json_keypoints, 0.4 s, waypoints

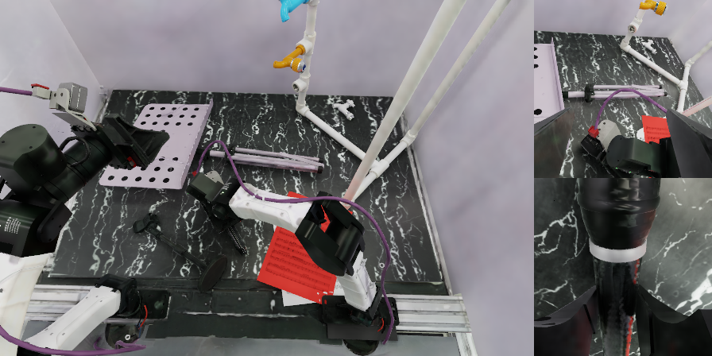R 227 66 33, 28 19 -94, 57 -82 0, 32. L 266 195 404, 90 -42 -14, -34 -85 41, 86. Camera -89 -39 878, 49 -1 -87, 2 -100 3
{"right": {"points": [193.6, 43.0, 145.5, 212.2, 87.9, 32.8, 241.9, 44.8, 32.7]}, "left": {"points": [158.6, 245.2, 420.6, 248.2, 149.5, 425.2, 283.8, 239.6, 381.8]}}

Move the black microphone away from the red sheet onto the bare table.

{"right": {"points": [186.5, 41.5, 133.0, 203.1, 96.1, 20.8, 244.0, 31.6, 21.4]}, "left": {"points": [158.6, 245.2, 420.7, 248.2, 149.5, 425.4, 283.9, 239.6, 382.0]}}
